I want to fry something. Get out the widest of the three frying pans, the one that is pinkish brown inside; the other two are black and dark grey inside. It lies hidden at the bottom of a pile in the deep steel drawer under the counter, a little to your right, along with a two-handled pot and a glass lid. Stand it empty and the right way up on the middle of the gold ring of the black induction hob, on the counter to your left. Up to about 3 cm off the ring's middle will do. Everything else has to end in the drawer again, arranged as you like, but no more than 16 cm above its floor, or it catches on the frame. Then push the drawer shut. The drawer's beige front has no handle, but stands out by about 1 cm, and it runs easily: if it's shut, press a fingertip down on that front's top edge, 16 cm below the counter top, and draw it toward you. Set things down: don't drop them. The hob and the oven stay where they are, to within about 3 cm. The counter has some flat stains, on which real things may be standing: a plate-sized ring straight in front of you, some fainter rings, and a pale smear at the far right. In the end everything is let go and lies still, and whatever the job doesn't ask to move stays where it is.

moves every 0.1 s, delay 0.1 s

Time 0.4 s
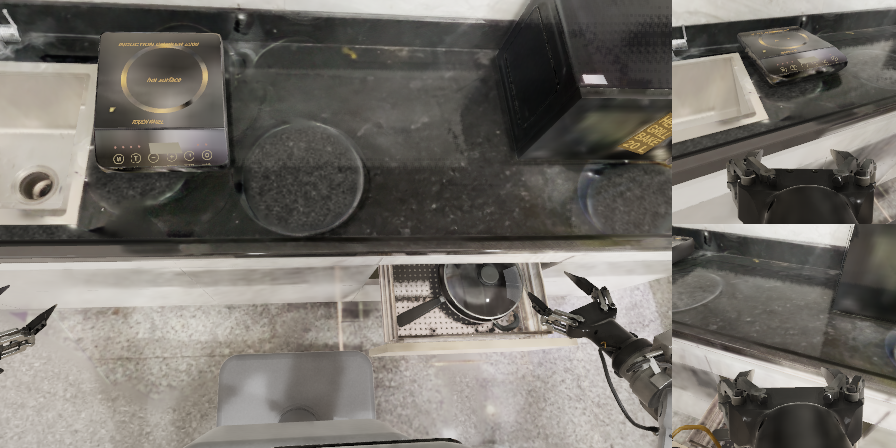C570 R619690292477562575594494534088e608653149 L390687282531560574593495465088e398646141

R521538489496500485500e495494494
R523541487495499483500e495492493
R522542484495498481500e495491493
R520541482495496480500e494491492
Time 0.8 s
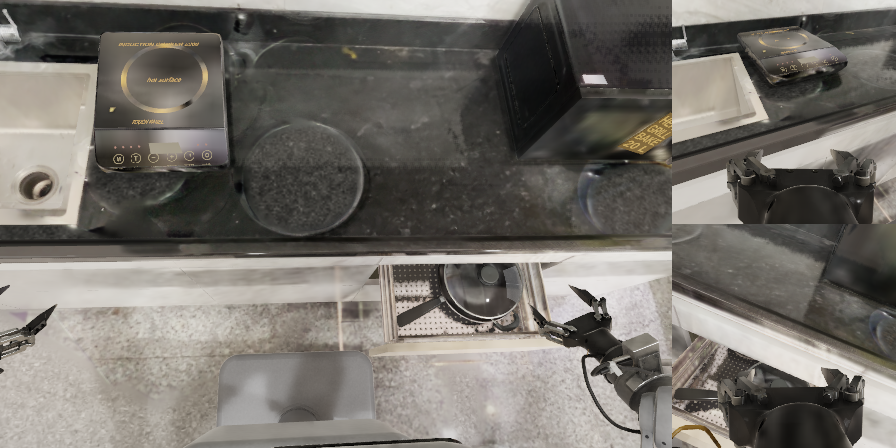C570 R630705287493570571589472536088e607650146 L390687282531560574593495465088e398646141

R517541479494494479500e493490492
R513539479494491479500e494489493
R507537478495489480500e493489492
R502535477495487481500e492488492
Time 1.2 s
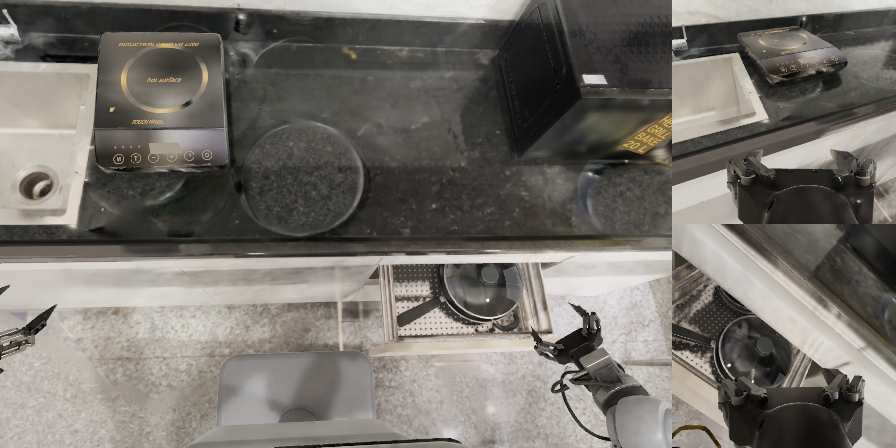C570 R636719280507575566574451547088e604646144 L390687282531560574593495465088e398646141

R495533477494485483500e493488493
R488531477495484484500e493488493
R482529477495483486500e492488493
R476529477495482489500e493488494
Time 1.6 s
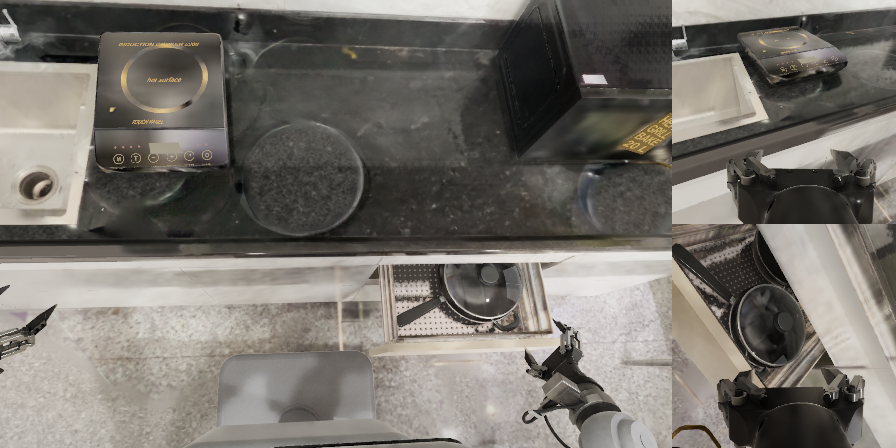C570 R635732271513577563546439565088e602642141 L390687282531560574593495465088e398646141

R473525479496481490500e494488495
R471524477496482492500e493489495
R469521478496484495500e494490495
R470519479496486496500e495491496
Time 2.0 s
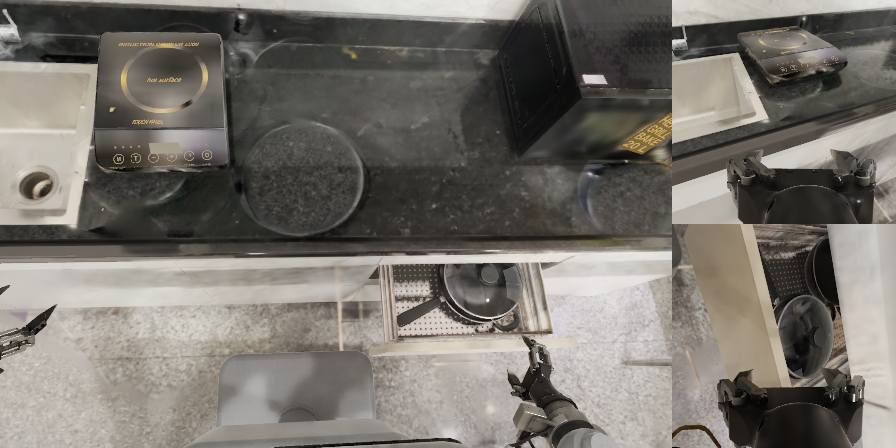C570 R622743261506579561515439578088e599637139 L390687282531560574593495465088e398646141

R473515481497487497500e496492497
R477512484498489499500e496494497
R483509488498492499500e497496498
R490506492499496500500e499497499
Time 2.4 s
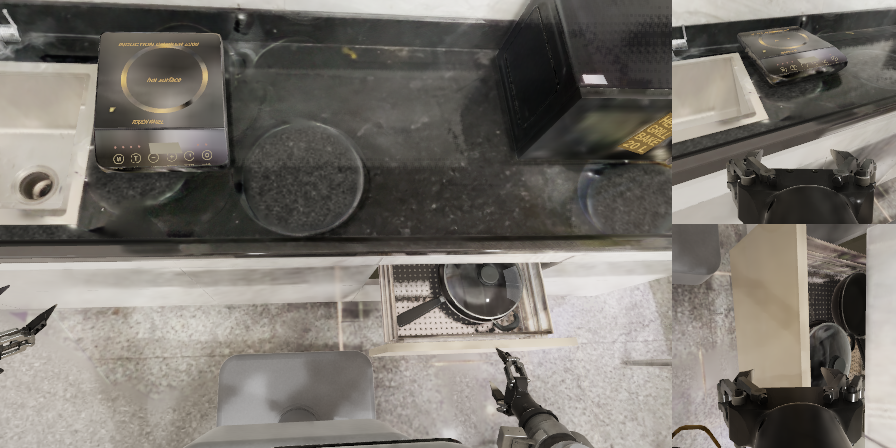C570 R614747256500581559501441581088e598634138 L390687282531560574593495465088e398646141

R495502497e499498500
hold
hold
hold
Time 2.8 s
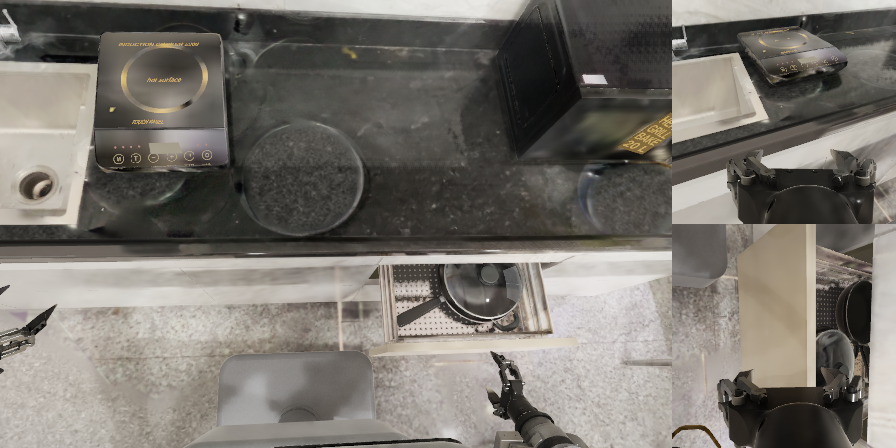C570 R612748254498581558500442581088e597634137 L390687282531560574593495465088e398646141

hold
R500502500
R500504500
R501505501
R501505501
R500505502
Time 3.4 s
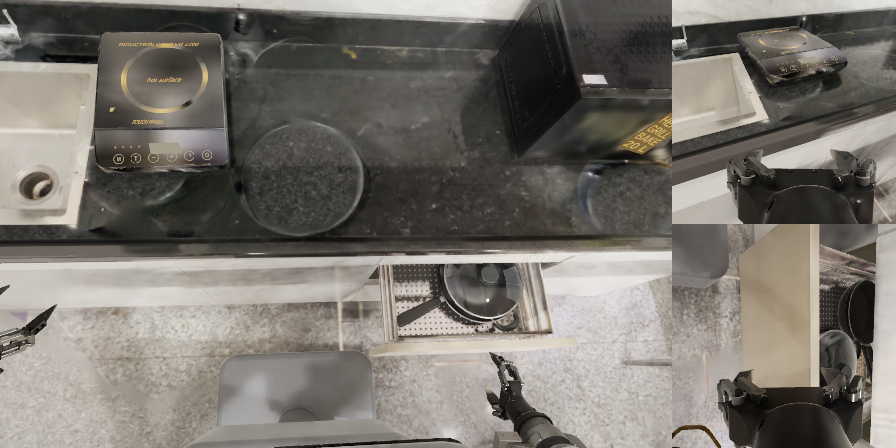C570 R612750254498581558500442581088e598635138 L390687282531560574593495465088e398646141

R500505502
R500504502
R501504501
R500504502
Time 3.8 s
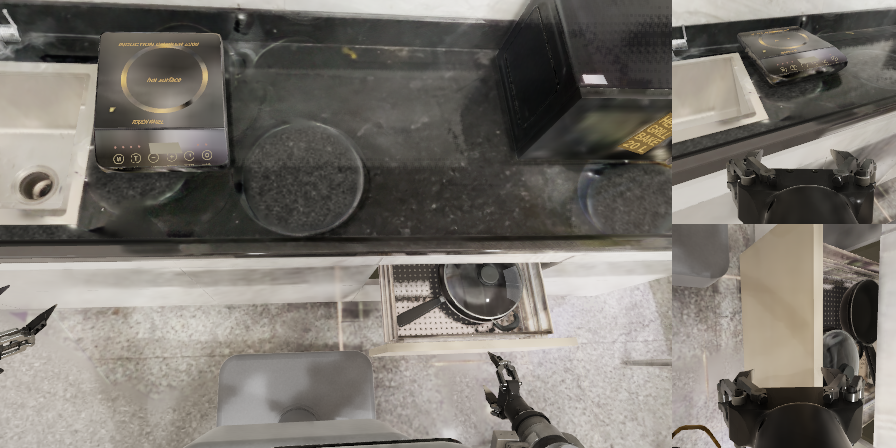C570 R612752254498581558500442581088e598636138 L390687282531560574593495465088e398646141

R500505502
R500505502
R501503501
R501502502
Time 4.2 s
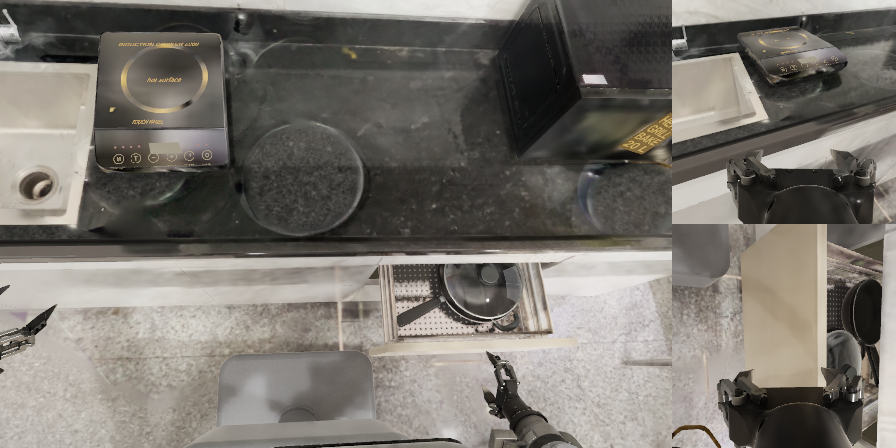C570 R612754254498581558500442581088e599638139 L390687282531560574593495465088e398646141

R500503503
R500503504
R500503504
R500503504
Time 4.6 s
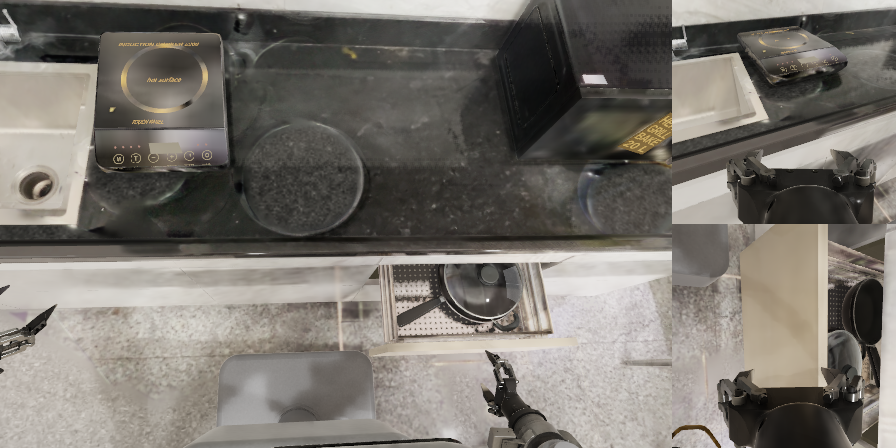C570 R612755255498581558500442581088e599639139 L390687282531560574593495465088e398646141

R500503503
R501502503
R501503503
R500503504
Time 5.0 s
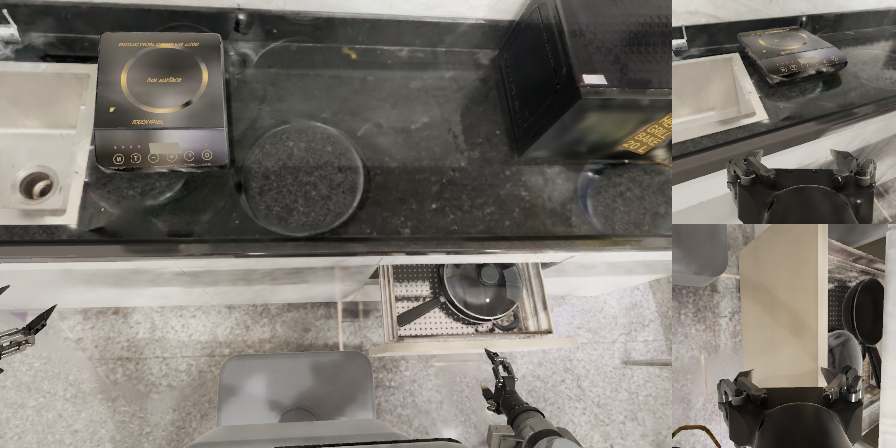C570 R612756256498581558500442581088e600640140 L390687282531560574593495465088e398646141

R500503503
R500502503
R500502503
R500503504
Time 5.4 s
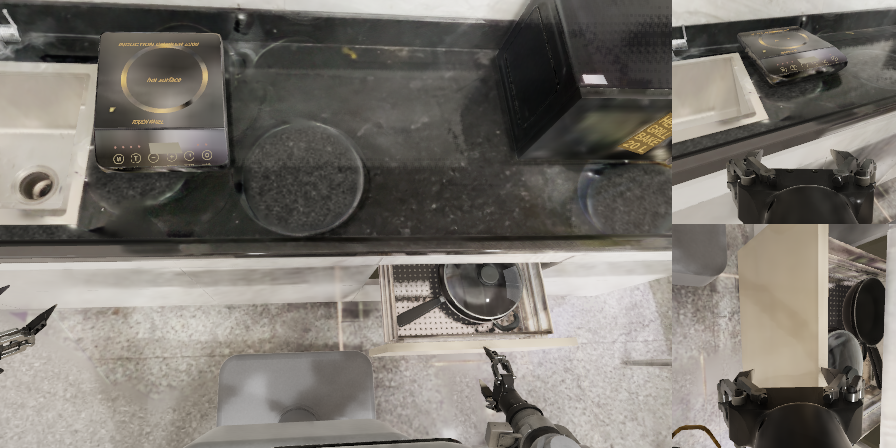C570 R612757257498581558500442581088e601641140 L390687282531560574593495465088e398646141

R500503504
R500500500
R500500500
hold
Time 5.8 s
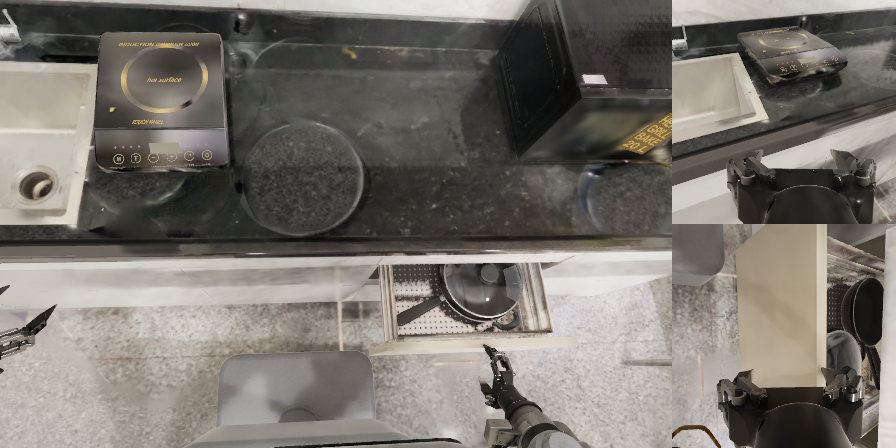C570 R612757259498581559500441581088e602642141 L390687282531560574593495465088e398646141

hold
hold
R500504497
R500508493
R500511489
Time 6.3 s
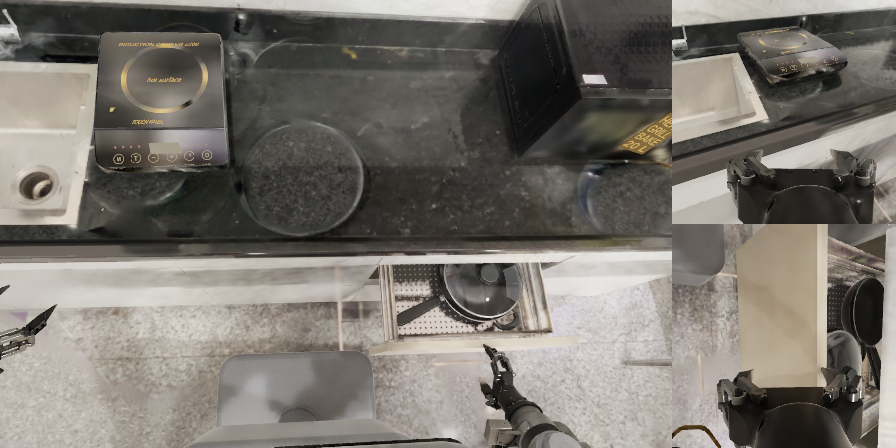C570 R612757259498581559499441581088e601642141 L390687282531560574593495465088e398646141

R500514485
R500513482
R500512479497501501500
R500512474496501501500
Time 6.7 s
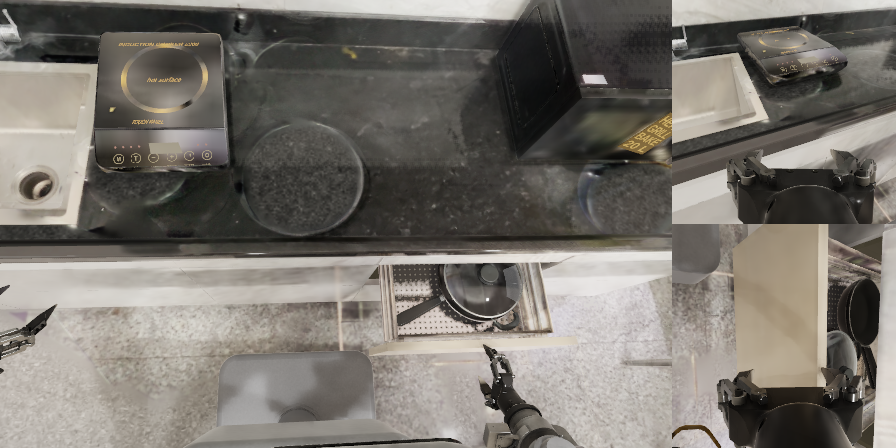C570 R612757259498578562499438578088e600642140 L390687282531560574593495465088e398646141

R501512471495500500500
R501512476495500500500
R500512475495500500500
R501512472496500500500
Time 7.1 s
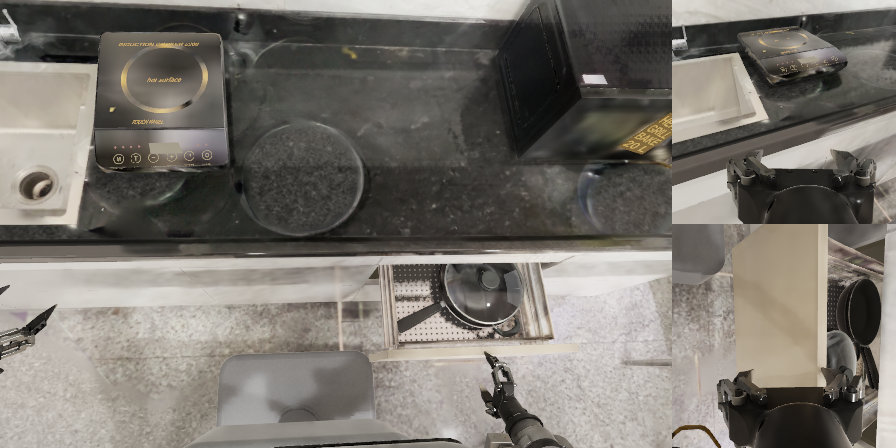C570 R612757255498578562499438578088e598640138 L390687282531560574593495465088e398646141

R501512468495501501500
R501512471495501501500
R501512472495501500500
R501512470495501500500
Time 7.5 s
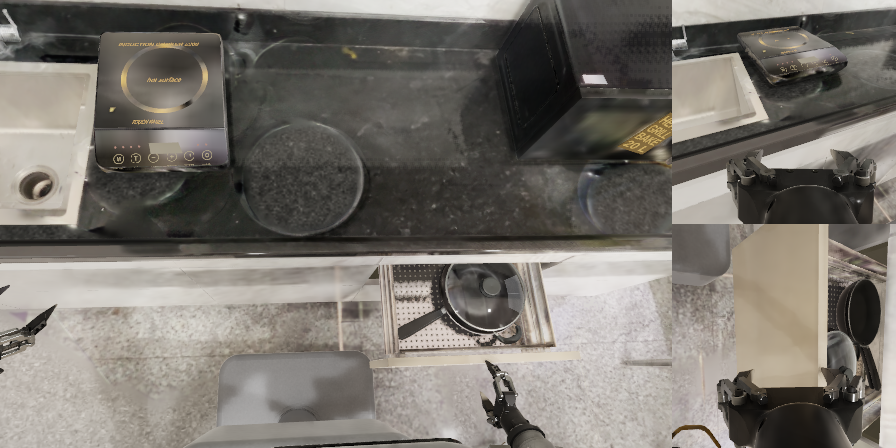C570 R612757250498578563499437578088e596637137 L390687282531560574593495465088e398646141

R501512469495501500500
R501512468495500500500
R501512472495500501500
R501512471495501501500
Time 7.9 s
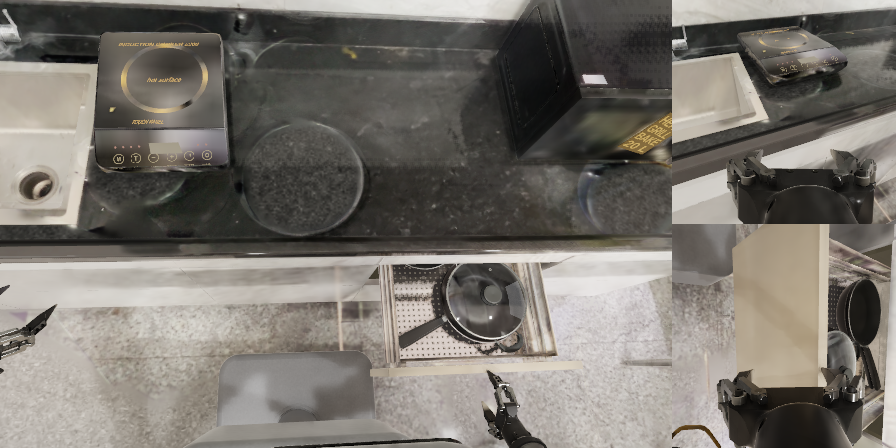C570 R612757243498578563499437578088e593634135 L390687282531560574593495465088e398646141

R501512470495501500500
R501512467495501500500
R501512468495501500500
R501512471495500500500
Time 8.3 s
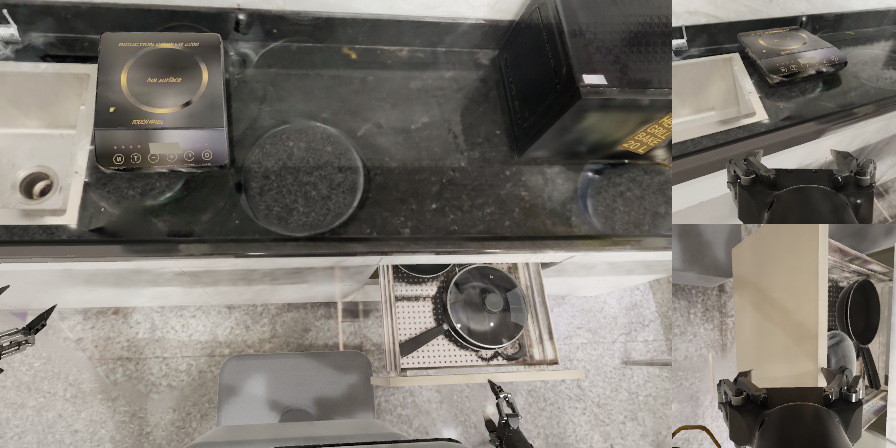C570 R612757239498578563499437578088e590631134 L390687282531560574593495465088e398646141

R501512471495500500500
R501512469495501500500e488497495
R501512467494501500500e486497494
R501512467494500500500
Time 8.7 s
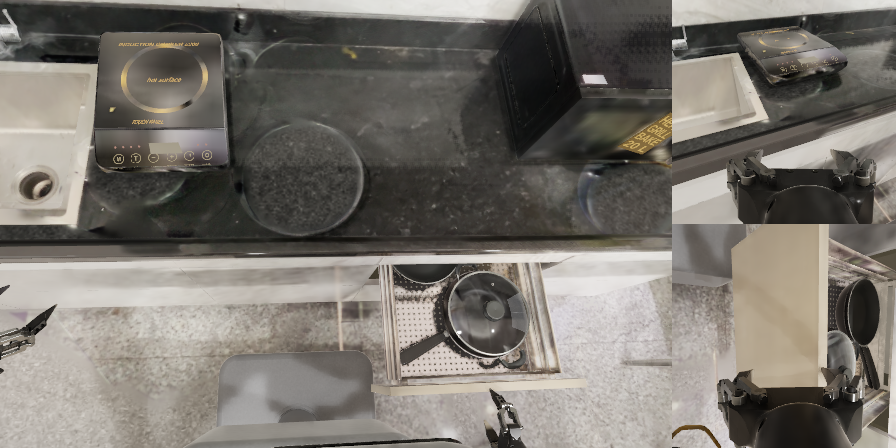C570 R612757233498578563500437578088e587629132 L390687282531560574593495465088e398646141

R501512472495500500500
R501512470495501500500
R501512469495501500500
R501511466494500500500
